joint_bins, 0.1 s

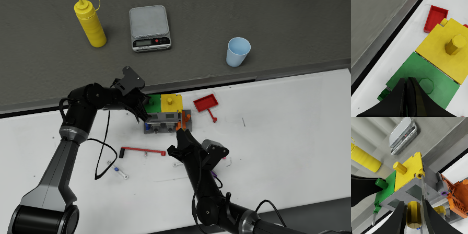R joints 54 95 -45 66 -48 6, 359 -49 177, 94 17 -28, -9 -69 -71, 12. L joints -18 123 -113 -34 58 53, 487 43 169, 30 -55 -78, -86 -51 3, 0. Camera 161 1 794, 38 -5 -92, -14 -99 0

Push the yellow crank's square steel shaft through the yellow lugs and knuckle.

128 128 128 126 130 129 0 128 128 128 128 128 128 0
